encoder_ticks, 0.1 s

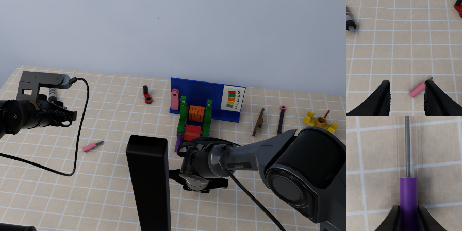R joints 55 109 -54 -32 33 85, 250 -47 21, 34 -2 -94, -5 -100 0, 14. L joints 4 57 -36 -5 27 4, 287 298 206, 72 2 -69, 2 -100 0, 27. Camera -191 -49 766, 67 10 -74, 15 -99 0
2676,3290,1430,1683,2423,3013,14,2094,2698,1637,1987,2359,2095,27

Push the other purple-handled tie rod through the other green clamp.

2662,3295,1420,1687,2421,2996,0,2094,2698,1637,1987,2359,2095,28
